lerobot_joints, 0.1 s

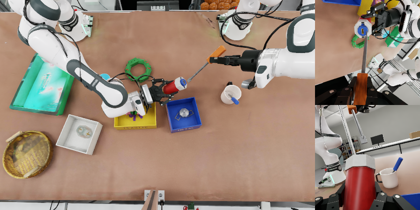R joints 3 63 45 -85 66 124 -120, 475 100 185, -36 93 -2, 91 35 -23, 53. L joints -56 5 49 -111 -53 85 -11, 445 249 383, -39 -73 -56, 41 -68 61, 21. Camera 860 33 1039, -32 -1 -95, 0 100 -1
{"right_j1.pos": 2.7, "right_j2.pos": 62.7, "right_j3.pos": 44.7, "right_j4.pos": -84.9, "right_j5.pos": 65.8, "right_j6.pos": 123.6, "right_j7.pos": -120.2, "right_grip.pos": 60, "left_j1.pos": -55.8, "left_j2.pos": 4.9, "left_j3.pos": 48.5, "left_j4.pos": -111.1, "left_j5.pos": -53.3, "left_j6.pos": 85.1, "left_j7.pos": -11.1, "left_grip.pos": 24}

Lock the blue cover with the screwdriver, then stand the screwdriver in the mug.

{"right_j1.pos": 2.8, "right_j2.pos": 62.7, "right_j3.pos": 44.7, "right_j4.pos": -84.9, "right_j5.pos": 65.8, "right_j6.pos": 123.6, "right_j7.pos": -120.1, "right_grip.pos": 15, "left_j1.pos": -55.5, "left_j2.pos": 4.8, "left_j3.pos": 48.5, "left_j4.pos": -110.9, "left_j5.pos": -53.5, "left_j6.pos": 84.8, "left_j7.pos": -10.9, "left_grip.pos": 0}
